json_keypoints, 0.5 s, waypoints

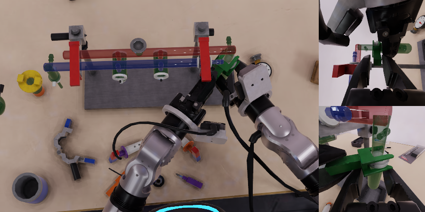R 385 -114 146, 86 47 -20, 48 -88 0, 37. L 348 -86 177, 76 -66 0, -1 -1 -100, 23. Camera 82 29 927, 28 -2 -96, -6 -100 0
{"right": {"points": [281.8, -170.7, 170.0, 371.0, -89.0, 146.3, 398.5, -139.0, 146.0]}, "left": {"points": [257.1, -7.5, 177.4, 347.6, -86.3, 155.8, 347.9, -85.9, 199.0]}}

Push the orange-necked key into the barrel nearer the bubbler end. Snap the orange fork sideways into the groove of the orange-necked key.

{"right": {"points": [280.7, -173.9, 160.7, 369.8, -93.7, 131.3, 396.9, -144.9, 130.8]}, "left": {"points": [257.1, -7.6, 177.3, 347.5, -86.3, 154.7, 348.1, -86.1, 198.2]}}
